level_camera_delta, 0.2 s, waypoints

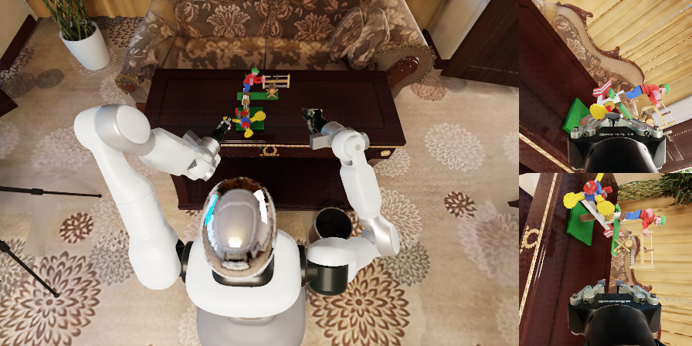R 177 863 764, -35 42 83, -10 -90 42, 18. L -104 891 761, 32 26 91, 55 -84 4, 0. Camera 1054, 1 87 49, 100 -1 0

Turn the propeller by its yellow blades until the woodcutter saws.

R500500500500500500501 L486529500500499500500
